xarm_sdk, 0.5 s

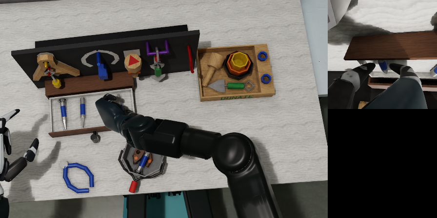R 524 128 50, 53 -10 -84, 8 99 -7, 25, tips -7 71 199, 0 113 197, -12 80 139, -35 88 135, -57 99 133. L 441 337 243, 62 -70 -35, 74 36 58, 74, tips -18 60 172, -9 182 171, 5 111 123, 28 117 119, 51 127 115. Camera 150 28 1231, 30 -2 -95, -6 -100 0
right.set_servo_cartesian([523.5, 128.2, 49.7, -175.3, 32.1, 177.9])
right.set_gripper_position(219)
right.move_thumb(-6.7, 70.8, 199.5)
right.move_index(0.1, 112.9, 197.2)
right.move_middle(-12.0, 80.3, 138.7)
right.move_ring(-35.0, 88.4, 134.7)
right.move_little(-57.2, 99.3, 133.5)
left.set_servo_cartesian([441.1, 336.9, 243.1, 121.5, 47.6, 65.5])
left.set_gripper_position(654)
left.move_thumb(-18.2, 59.6, 172.3)
left.move_index(-8.5, 181.7, 171.4)
left.move_middle(4.9, 110.9, 123.2)
left.move_ring(28.0, 116.9, 118.5)
left.move_little(51.2, 127.1, 114.9)

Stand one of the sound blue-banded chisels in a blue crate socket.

right.set_servo_cartesian([530.0, 127.3, 37.8, -175.6, 32.0, 177.6])
right.set_gripper_position(0)
right.move_thumb(-7.3, 76.2, 198.0)
right.move_index(-0.1, 109.3, 195.8)
right.move_ring(-34.9, 88.4, 134.6)
left.set_servo_cartesian([441.0, 336.7, 243.1, 121.6, 47.6, 65.6])
left.set_gripper_position(688)
left.move_thumb(-18.2, 59.8, 172.5)
left.move_index(-8.5, 181.5, 171.4)
